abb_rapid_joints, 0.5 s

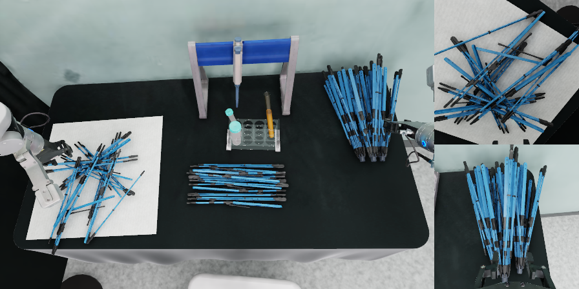R joints 40 69 -41 -98 101 46 -35, 531 -396 182, 64 -2 -77, -5 -100 -2, 40. L joints -117 72 131 -81 23 -42 -57, 447 493 170, 17 12 -98, -54 84 0, 37. Camera 152 -11 876, 42 10 -90, 3 -100 -9
T_ROB_R: MoveAbsJ [39.9,69.2,-41.4,-97.7,100.7,45.6,-34.8], vmax, fine, tool0;
T_ROB_R: g_MoveTo 39.9;
T_ROB_L: MoveAbsJ [-117.2,72.3,130.5,-80.7,22.5,-42.5,-57.0], vmax, fine, tool0;
T_ROB_L: g_MoveTo 37.4;

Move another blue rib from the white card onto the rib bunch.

T_ROB_R: g_MoveTo 39.5;
T_ROB_L: MoveAbsJ [-113.3,73.4,129.9,-79.4,47.1,-58.5,-33.2], vmax, fine, tool0;
T_ROB_L: g_MoveTo 38.4;
